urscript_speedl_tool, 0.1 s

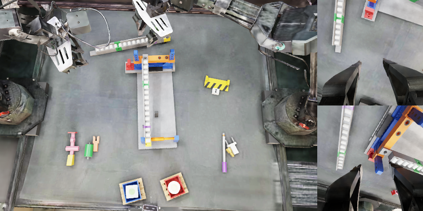R -33 631 413, -17 98 -7, 54 4 -84, 42. L -214 611 335, 38 91 16, 40 -1 -92, 35. Camera 784, 1 96 29, 100 -1 0

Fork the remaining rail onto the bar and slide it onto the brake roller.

speedl(in_tool([0.052, -0.090, 0.079, 0.15, -0.06, 0.57]), a=5) # right
rq_move(108) # right
speedl(in_tool([0.000, 0.000, 0.000, 0.00, 0.00, 0.00]), a=5) # left
rq_move(130) # left
